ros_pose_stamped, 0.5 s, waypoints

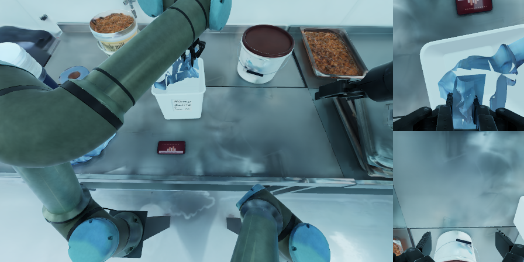R 375 -363 421, 46 1 -89, -2 100 0, 87. L 645 54 316, 0 0 -100, 14 99 0, 26. Camera 79 7 766, 46 2 -89, 2 -100 -1
right_pose: {position: {x: 0.3751, y: -0.3633, z: 0.4207}, orientation: {x: -0.010, y: 0.971, z: 0.005, w: 0.239}}
right_gripper: {position: 0.0870}
left_pose: {position: {x: 0.6447, y: 0.0544, z: 0.3160}, orientation: {x: -0.071, y: -0.997, z: -0.002, w: 0.003}}
left_gripper: {position: 0.0262}

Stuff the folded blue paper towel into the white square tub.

right_gripper: {position: 0.0876}
left_pose: {position: {x: 0.6343, y: 0.0629, z: 0.2139}, orientation: {x: -0.071, y: -0.998, z: 0.000, w: 0.002}}
left_gripper: {position: 0.0000}
